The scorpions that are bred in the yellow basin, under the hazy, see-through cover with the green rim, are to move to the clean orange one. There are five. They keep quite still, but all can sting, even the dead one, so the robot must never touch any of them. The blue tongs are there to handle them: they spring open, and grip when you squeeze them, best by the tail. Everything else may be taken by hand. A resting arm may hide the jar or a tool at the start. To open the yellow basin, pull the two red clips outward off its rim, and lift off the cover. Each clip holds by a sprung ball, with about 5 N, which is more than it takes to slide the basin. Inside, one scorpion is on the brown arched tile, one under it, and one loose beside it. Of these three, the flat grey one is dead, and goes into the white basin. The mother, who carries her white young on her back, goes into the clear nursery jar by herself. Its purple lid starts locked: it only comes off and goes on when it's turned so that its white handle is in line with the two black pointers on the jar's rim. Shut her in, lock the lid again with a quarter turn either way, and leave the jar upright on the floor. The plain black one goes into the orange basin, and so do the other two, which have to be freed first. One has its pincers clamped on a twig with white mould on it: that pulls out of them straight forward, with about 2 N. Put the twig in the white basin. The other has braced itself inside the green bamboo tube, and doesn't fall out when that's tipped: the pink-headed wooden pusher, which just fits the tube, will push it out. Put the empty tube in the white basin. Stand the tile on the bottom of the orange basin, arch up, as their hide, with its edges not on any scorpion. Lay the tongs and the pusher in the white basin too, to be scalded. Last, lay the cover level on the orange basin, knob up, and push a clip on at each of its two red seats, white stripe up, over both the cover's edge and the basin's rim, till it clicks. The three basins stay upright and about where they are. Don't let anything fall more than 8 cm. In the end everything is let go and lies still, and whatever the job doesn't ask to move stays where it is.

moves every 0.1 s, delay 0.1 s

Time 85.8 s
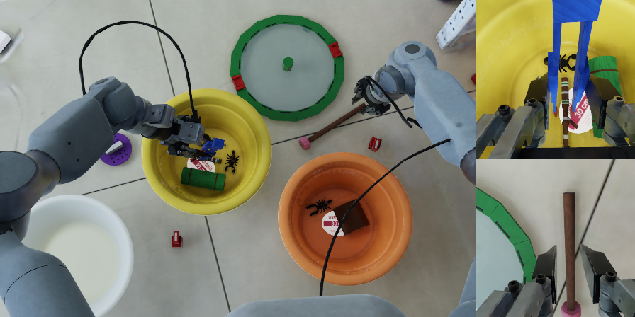C577 R579845364484598507553515417023e616728283 L493835334561579491480504402029e421714281

L501501498
L501501498
L501501498
L501501498
L501501498
L500501498
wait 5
L500501499500500500490
hold
L500500500500500501484
L499500502500500501486
L499500501500500500487
L498500501501500500487
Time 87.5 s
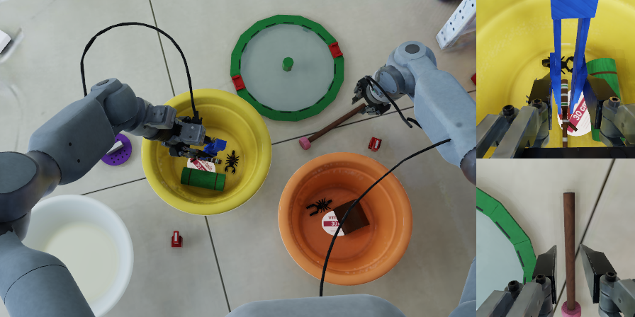C577 R579845364484598507553515417023e616728283 L493835333561579491480504402025e421715281

L498500502501500500487
hold
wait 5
L499489500
L499479500
L498457499499500499490
